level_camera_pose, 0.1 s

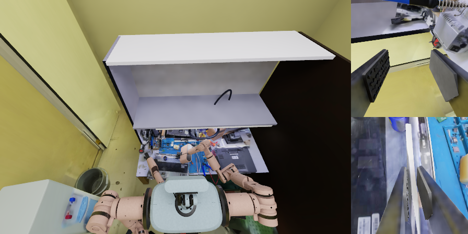R -2 1183 477, -55 83 11, 12 -5 99, 11. L -260 1085 448, -52 28 81, 6 96 -29, 50. Camera 1241, -1 78 63, 100 1 0
R500796369445583511512495599011 L435771362448528581506596471050

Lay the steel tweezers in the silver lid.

R499799369445583511513495599006
